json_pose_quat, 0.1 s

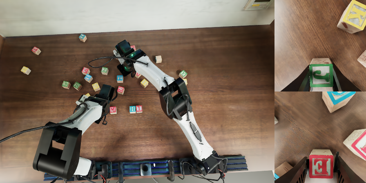R 499 80 26, 30 23 -92, 61 -79 0, 41. L 266 232 28, 19 36 -92, 88 -48 -1, 30. Camera 22 31 908, 36 -1 -93, -4 -100 -1
{"right": {"position": [0.499, 0.080, 0.026], "rotation": [0.063, -0.929, -0.316, -0.184], "gripper": 0.041}, "left": {"position": [0.266, 0.232, 0.028], "rotation": [0.108, -0.842, -0.499, -0.175], "gripper": 0.030}}

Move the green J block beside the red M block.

{"right": {"position": [0.499, 0.082, 0.027], "rotation": [0.064, -0.926, -0.320, -0.188]}, "left": {"position": [0.265, 0.233, 0.026], "rotation": [0.111, -0.842, -0.499, -0.172], "gripper": 0.014}}
